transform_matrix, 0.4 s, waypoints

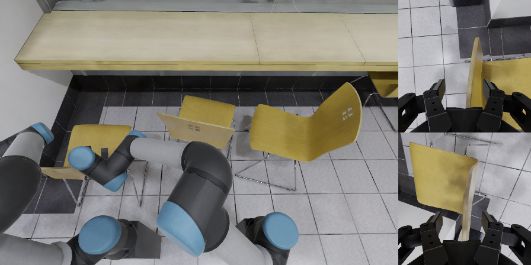R 289 445 110, 29 35 -89, -93 -11 -35, 56. L 278 761 140, 1 28 -96, 100 -8 -1, 56. Camera -81 -11 988, 51 -3 -86, -2 -100 2
right matrix: 0.216 -0.931 0.294 0.289 -0.931 -0.106 0.348 0.445 -0.293 -0.349 -0.890 0.110; gripper: 0.056
left matrix: 0.084 0.996 0.009 0.278 0.957 -0.084 0.278 0.761 0.278 -0.014 -0.961 0.140; gripper: 0.056

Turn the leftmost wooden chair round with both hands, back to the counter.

right matrix: 0.200 -0.929 0.311 0.290 -0.939 -0.090 0.333 0.445 -0.282 -0.358 -0.890 0.109
left matrix: 0.102 0.995 0.015 0.282 0.955 -0.102 0.279 0.763 0.279 -0.014 -0.960 0.135
